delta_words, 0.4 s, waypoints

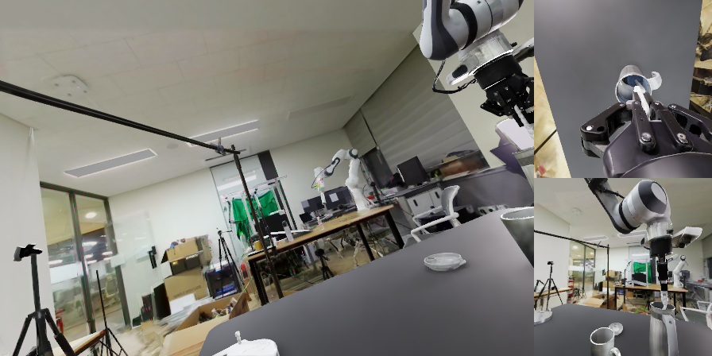R 694 -30 483, 6 100 6, -2 6 -100, 14. Camera 268, 7 -20 98, 95 33 0

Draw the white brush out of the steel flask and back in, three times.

R left 3 up 83 away 4 tipaway 1 close 14
